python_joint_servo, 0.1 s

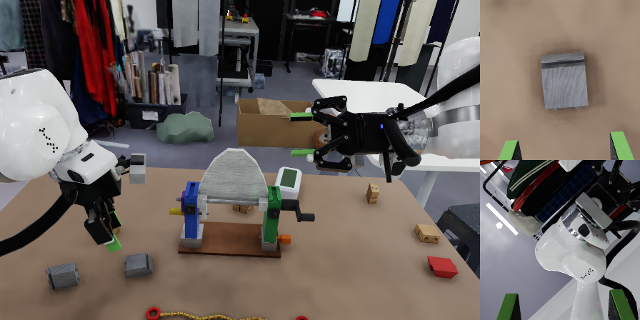R joints 23 -16 -15 -138 89 106 12, 452 -104 333, 6 99 -11, -68 -4 -73, 64. L joints -13 -20 -4 -150 -21 136 74, 413 241 106, 7 -25 -96, -96 -27 0, 64. Camera -115 16 593, 87 -3 -49, -1 -100 6
right.servo_j([0.398, -0.280, -0.254, -2.406, 1.547, 1.843, 0.208])
right.gripper.move(0.064)
left.servo_j([-0.223, -0.348, -0.072, -2.609, -0.366, 2.379, 1.287])
left.gripper.move(0.064)

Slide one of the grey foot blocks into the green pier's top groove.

right.servo_j([0.408, -0.284, -0.240, -2.412, 1.578, 1.872, 0.220])
